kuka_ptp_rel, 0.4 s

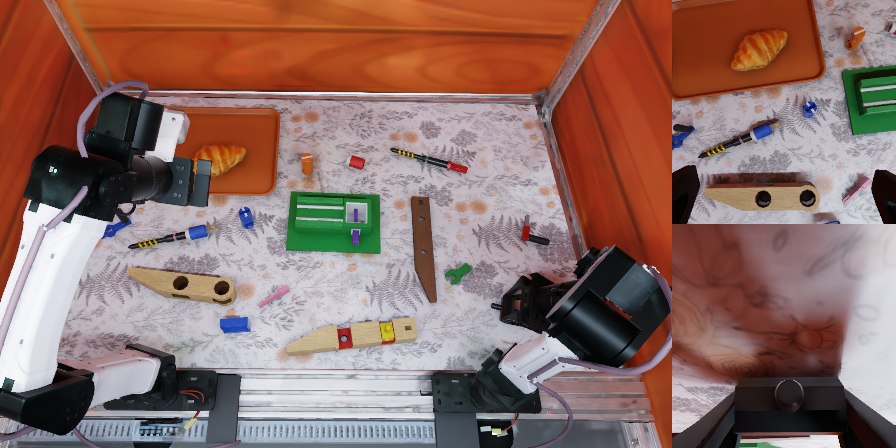R joints -44 92 41 -54 -25 56, 168 -379 18, 13 47 -87, -96 27 0, 50. L joints -18 71 93 -77 -5 -7, 274 239 332, 58 -9 -81, -16 -99 -1, 90. Camera -146 5 957, 48 -2 -88, 0 -100 3

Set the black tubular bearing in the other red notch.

R: PTP_REL {A1 3.07, A2 -6.27, A3 4.60, A4 -11.31, A5 -1.33, A6 1.09}
R: GRIP(8.3)
